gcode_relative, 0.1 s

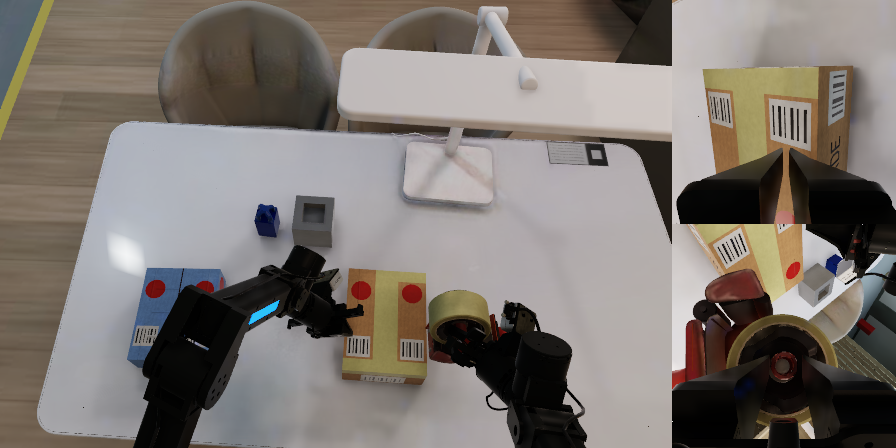R 330 -214 272, 70 36 -61, 16 76 63, 23. L 379 -34 116, -9 -61 -79, 6 79 -61, 0. Camera 67 -26 1104, 49 2 -87, 3 -100 -1

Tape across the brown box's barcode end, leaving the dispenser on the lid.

T1 G91 G1 X16.7 Y13.2 Z2.7 A4.4 B6.3 C-1.9 S0.0
T2 G91 G1 X-24.9 Y2.3 Z-6.9 A-2.2 B-0.3 C6.7 S0.0
